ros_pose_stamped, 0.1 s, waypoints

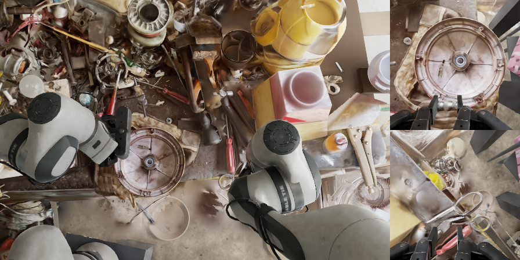R 365 -68 111, -1 0 -100, -88 47 1, 32. L 333 300 116, -1 -25 -97, -98 -18 5, 32. Camera 187 60 1212, 21 4 -98, 20 -98 0
right_pose: {position: {x: 0.3648, y: -0.0679, z: 0.1108}, orientation: {x: 0.516, y: -0.856, z: -0.002, w: 0.003}}
right_gripper: {position: 0.0321}
left_pose: {position: {x: 0.3329, y: 0.3003, z: 0.1163}, orientation: {x: 0.765, y: -0.632, z: 0.077, w: 0.099}}
left_gripper: {position: 0.0315}

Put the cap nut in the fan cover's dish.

right_pose: {position: {x: 0.3845, y: -0.1314, z: 0.1069}, orientation: {x: 0.448, y: -0.894, z: -0.007, w: -0.021}}
left_pose: {position: {x: 0.3182, y: 0.2727, z: 0.0720}, orientation: {x: 0.766, y: -0.633, z: 0.052, w: 0.097}}
left_gripper: {position: 0.0004}
